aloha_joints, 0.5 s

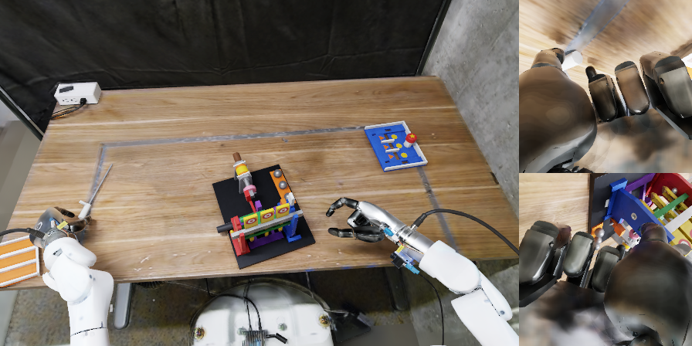R joints -97 -33 16 -118 -1 15 22, 369 -177 121, 6 90 -42, -98 14 16, 36, tips -20 -143 240, -19 -188 241, 3 -143 142, 23 -147 143, 40 -148 124. L joints 72 11 -14 -110 54 40 -14, 498 508 22, 45 -13 -89, 28 96 0, 35, tips -45 144 233, -44 188 232, -19 151 138, 1 153 133, 18 163 120. Camera 34 36 875, 55 -5 -83, -10 -100 0
[1.256, 0.196, -0.253, -1.914, 0.934, 0.696, -0.239, 0.38, -0.045, 0.144, 0.233, -0.044, 0.188, 0.232, -0.019, 0.151, 0.138, 0.001, 0.153, 0.133, 0.018, 0.163, 0.120, -1.685, -0.576, 0.287, -2.063, -0.026, 0.256, 0.392, 0.38, -0.020, -0.143, 0.240, -0.019, -0.188, 0.241, 0.003, -0.143, 0.142, 0.023, -0.147, 0.143, 0.040, -0.148, 0.124]

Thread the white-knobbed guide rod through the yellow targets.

[1.230, 0.186, -0.242, -1.858, 0.928, 0.680, -0.203, 0.27, -0.044, 0.146, 0.232, -0.044, 0.186, 0.232, -0.019, 0.151, 0.138, 0.001, 0.153, 0.133, 0.018, 0.163, 0.120, -1.685, -0.576, 0.287, -2.063, -0.026, 0.256, 0.392, 0.40, -0.020, -0.143, 0.240, -0.018, -0.187, 0.241, 0.003, -0.143, 0.142, 0.023, -0.147, 0.143, 0.040, -0.148, 0.124]
